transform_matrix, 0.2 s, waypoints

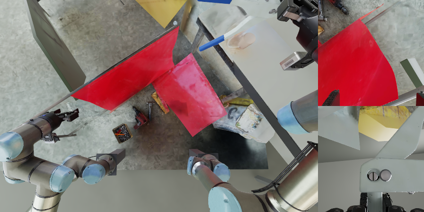R 605 -312 1293, 94 10 -32, -6 99 12, 19. L 373 460 880, 48 0 -88, -1 100 -1, 88. Camera 290 11 1568, 15 -2 -99, 0 -100 2
right matrix: -0.325 -0.063 0.944 0.605 0.093 0.991 0.098 -0.312 -0.941 0.120 -0.316 1.293; gripper: 0.019
left matrix: -0.876 -0.008 0.483 0.373 -0.010 1.000 -0.003 0.460 -0.483 -0.008 -0.876 0.880; gripper: 0.088

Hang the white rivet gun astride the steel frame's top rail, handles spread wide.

right matrix: -0.171 -0.221 0.960 0.562 0.007 0.974 0.225 -0.238 -0.985 0.045 -0.165 1.357; gripper: 0.000
